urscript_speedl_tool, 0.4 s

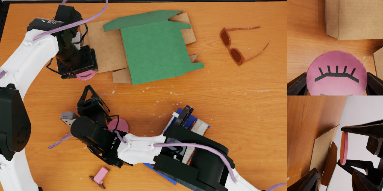R -172 772 343, -24 22 95, -27 -95 15, 43. L -196 772 416, 17 98 9, 96 -19 23, 67. Camera 850, -2 92 40, 100 2 0

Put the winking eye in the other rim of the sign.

speedl(in_tool([0.003, 0.001, 0.002, 0.00, 0.02, -0.02]), a=5) # right
rq_move(136) # right
speedl(in_tool([-0.001, 0.001, 0.001, 0.00, -0.01, 0.00]), a=5) # left
rq_move(86) # left
